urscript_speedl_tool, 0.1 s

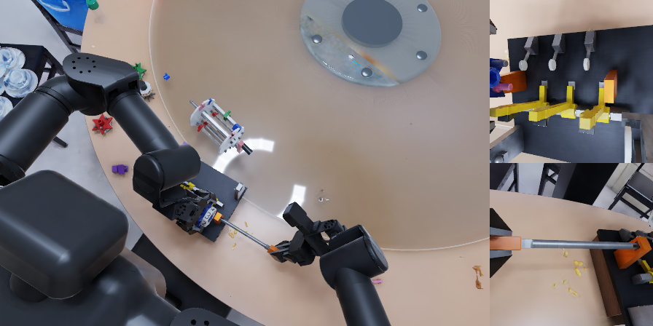R 94 897 16, -64 76 -14, 44 51 74, 14. L -114 856 121, 29 96 -2, 51 -14 85, 83. Camera 1010, 0 95 30, 100 0 0

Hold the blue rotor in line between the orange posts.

speedl(in_tool([0.000, 0.000, 0.000, 0.00, 0.00, 0.00]), a=5) # right
rq_move(255) # right
speedl(in_tool([0.000, 0.000, 0.000, 0.00, 0.00, 0.00]), a=5) # left
rq_move(155) # left
